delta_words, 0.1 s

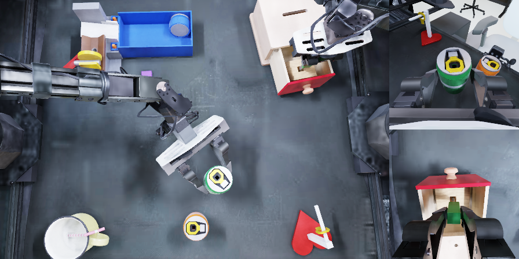R 255 633 271, -5 100 3, -98 -4 -17, 17. L 43 624 9, 49 53 -69, -78 -9 -62, 53. Camera 744, 0 98 18, 100 0 0

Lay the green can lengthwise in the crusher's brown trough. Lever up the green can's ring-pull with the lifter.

R left 1 up 24 near 1 tipaway 1 ccw 2 tipleft 1 close 17 L right 24 up 24 near 3 tipnear 1 cw 7 tipleft 3 close 41
